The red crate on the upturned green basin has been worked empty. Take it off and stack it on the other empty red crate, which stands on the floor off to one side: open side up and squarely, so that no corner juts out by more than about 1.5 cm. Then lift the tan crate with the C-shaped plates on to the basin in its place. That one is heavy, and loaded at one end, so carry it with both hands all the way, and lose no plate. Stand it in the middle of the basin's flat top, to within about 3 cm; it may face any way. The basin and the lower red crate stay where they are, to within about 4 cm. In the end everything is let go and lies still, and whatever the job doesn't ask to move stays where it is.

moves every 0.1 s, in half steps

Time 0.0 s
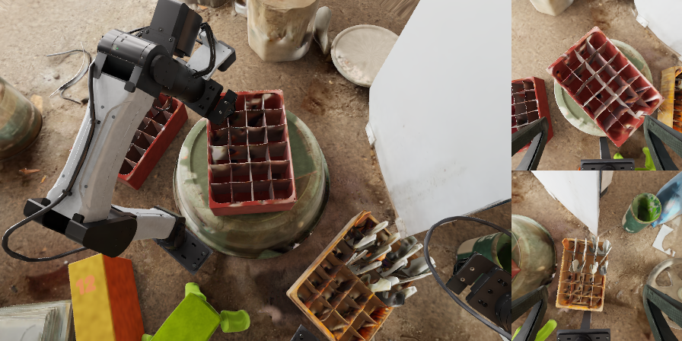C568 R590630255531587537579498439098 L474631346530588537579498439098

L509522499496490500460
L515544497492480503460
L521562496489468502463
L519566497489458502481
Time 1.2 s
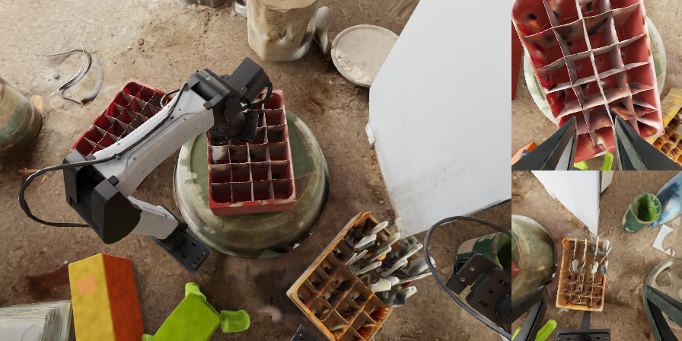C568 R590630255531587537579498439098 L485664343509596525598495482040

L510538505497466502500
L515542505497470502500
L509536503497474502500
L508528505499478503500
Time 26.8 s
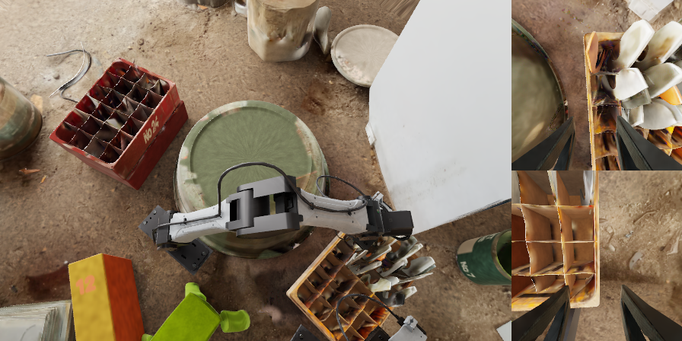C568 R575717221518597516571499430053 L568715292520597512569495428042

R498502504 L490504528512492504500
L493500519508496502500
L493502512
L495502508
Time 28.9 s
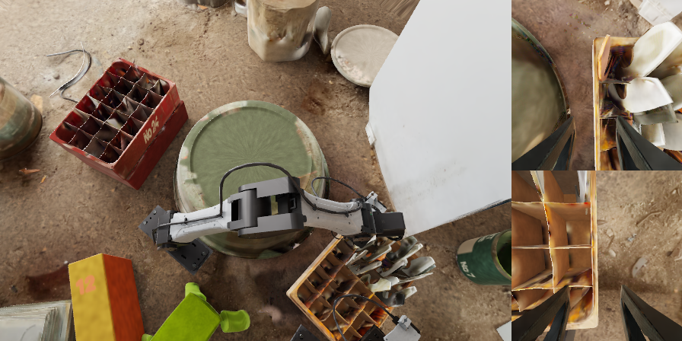C568 R577728221521596518571498429053 L567722295522596517571496429042

R491560501497500507500 L487588499498502508500
R497554507497500507500 L492580503498500508500
R501550509497502507500 L496570505499500506500
R497534507497502507500 L499550506
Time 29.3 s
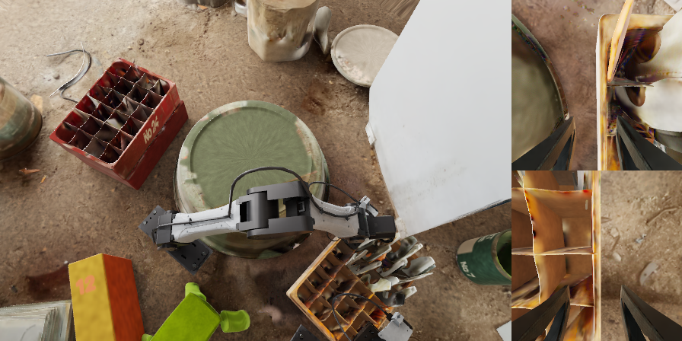C568 R576737222518597518571499430053 L566733296519597517571498430042

R503528505 L506540506
R519524507 L508536505
R520526509 L509540503
R520518509 L511532502
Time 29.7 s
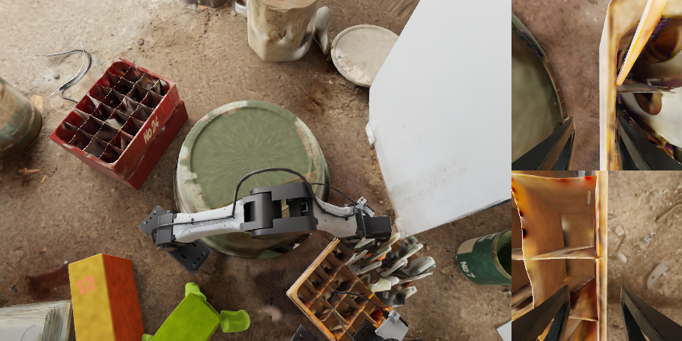C568 R576741223517597517571500430053 L565739296518597517571499430042

R520512506 L520520501
R522508505 L530508502
R526506507 L537504502
R527506509 L533506503
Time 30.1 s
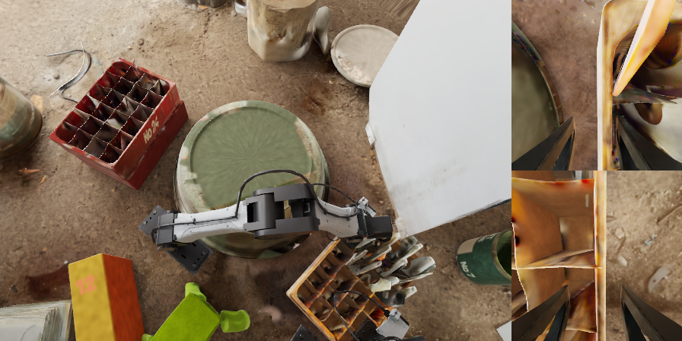C568 R578742223517597517571500430053 L568740297519597517571499430042

R527506509 L528508503
R520506506 L522508500
R519502504 L516506499
R517502504 L513506499
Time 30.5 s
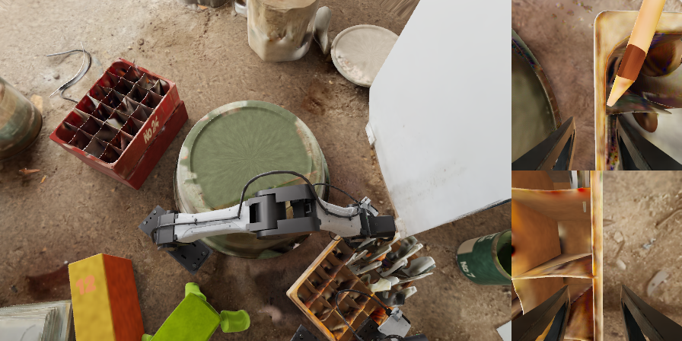C568 R579743224517597517571500430053 L569740297519597517571499430042

R517502504 L512504500
R514502503 L512504500
R514502503 L511506498
R510500501 L509504499
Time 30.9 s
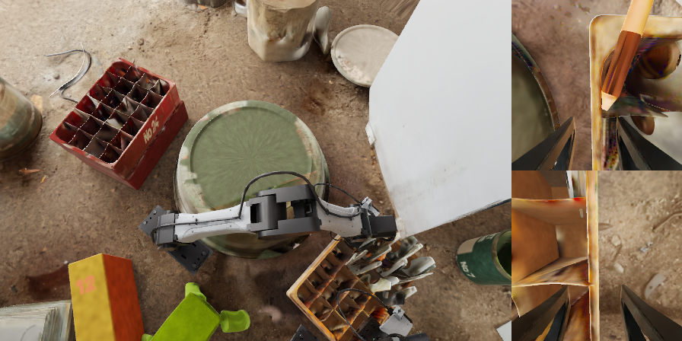C568 R580743224518597517571499429053 L570741297519597517571498430042

L504504500
hold
hold
hold
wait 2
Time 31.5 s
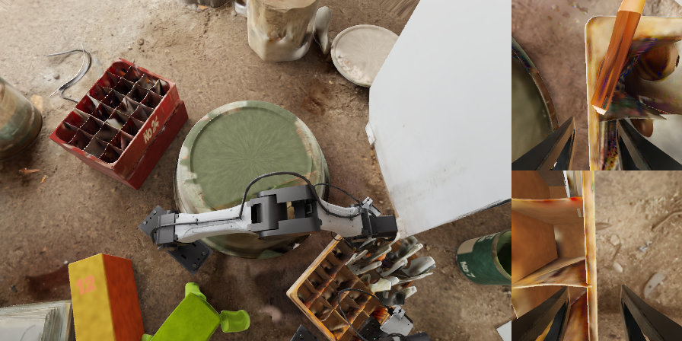C568 R581743224518597516570499429053 L571741297519597517571498429042

R501500502502500499460 L500500500501500502460
R501500502502500499460 L498500501501500502460
R501500502500500500469 L500500500500500500481
R503500501500500500486 L502500499499500498491
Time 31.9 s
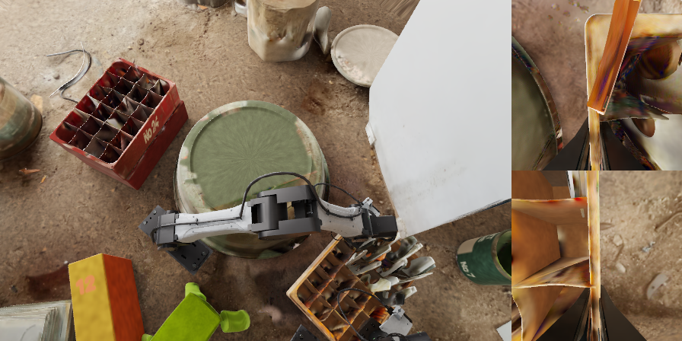C568 R580743225517597517571500429009 L571741297518597517570499429009

R503500498499500498491 L502500499499500498491
R504500500499500498491 L502500499499500498491
R504500500499500498491
R507488503 L502488503
R510476508 L501476509499498498491
R517456515500498496491 L503458515
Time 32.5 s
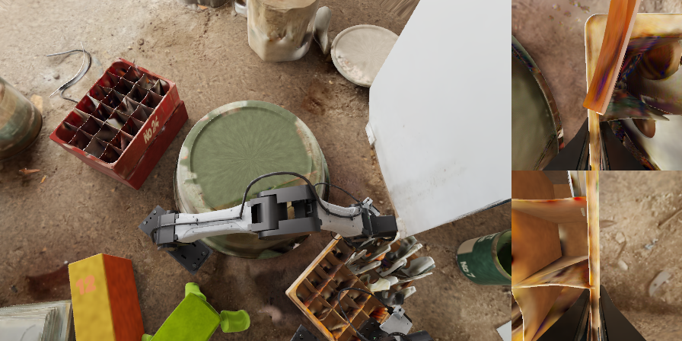C568 R579742225514598516570502429009 L570741297518597517570500428009

R523444521501496490492 L506440520
R531436523501496487492 L508424523501496497491
R527434528507498488492 L513408527504496495492
R533426536510496486492 L515388538506494491492
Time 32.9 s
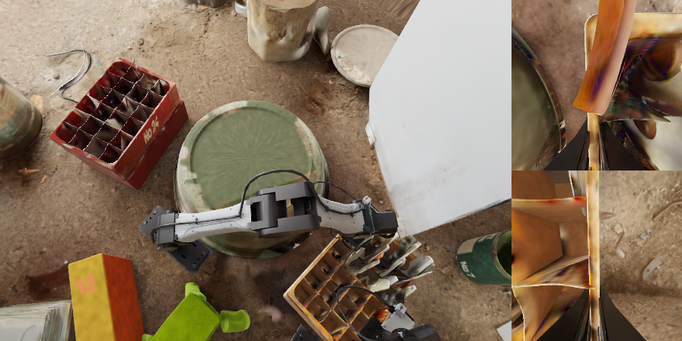C568 R577736224511599510570499429009 L568740296514598511570499429008

R542416547515494483492 L520368546511494488492
R551430550519494481492 L530372550515492483492
R560418556523494476492 L535348558520492480492
R564430554523494476492 L542354558523494476492
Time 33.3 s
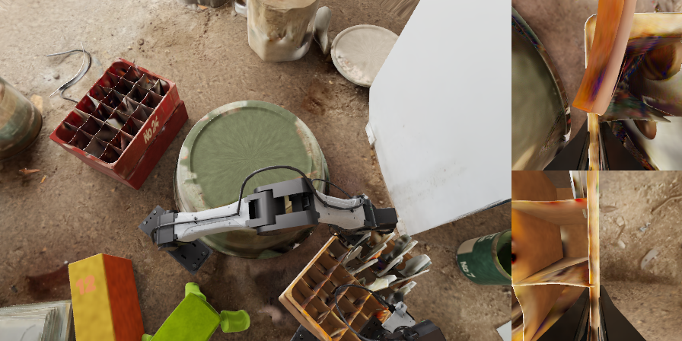C568 R574728224507600506571499430009 L564737296507600505571499429008

R562440552523496476492 L547360558524494475492
R565456549523496476492 L547374555526494474492
R559430550519496478492 L540352555525494477492
R558432549519496478492 L539354553524494478492
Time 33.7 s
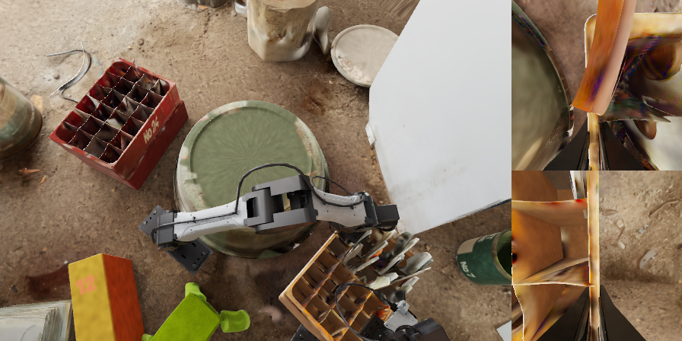C568 R574725225507600507571500430009 L563733297506600505571499430008

R560440549521496477492 L545358554526496474492
R568452549521496474492 L552370555526496471492
R564456544521496477492 L549376550526496474492
R559426547521496477492 L542348554524494475492
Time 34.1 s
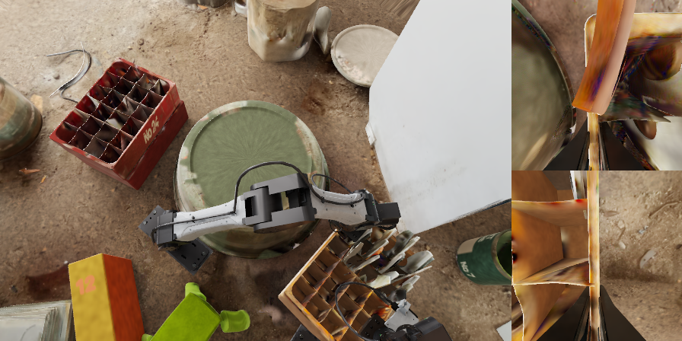C568 R574723226508599508572500430009 L563731298506600506571499430008

R558426549521496477492 L542348554526494474492
R559438547521496477492 L544358553525494472492
R549428547517496479492 L535352551523496476492
R535408539514498484492 L521342544519496481492
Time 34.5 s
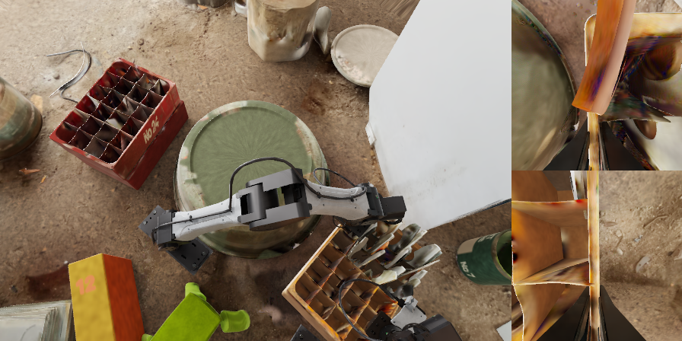C568 R575716229509599510573500431009 L564723300508599508572500431008

R533418536514498484492 L523352540517498479492
R542410542515498479492 L528340546521496474492
R545426540515496479492 L531358544520496475492
R539410539514498481492 L524342541520496475492
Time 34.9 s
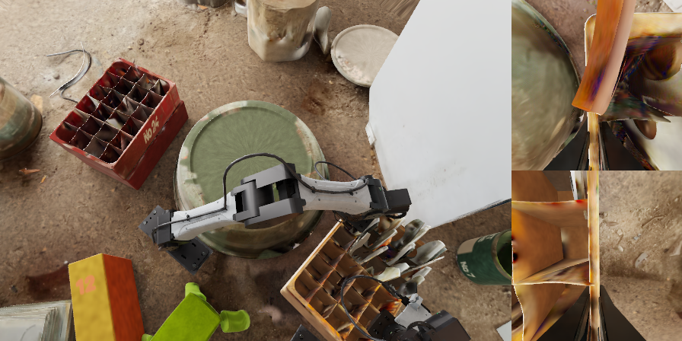C568 R575708230510599511573501431009 L563715302508599508573500431008

R539428534512498482492 L525360539519496478492
R533410536512496482492 L519344540519496478492
R536426534513498480492 L524358537520496475492
R534416535513498480492 L521350536520496475492
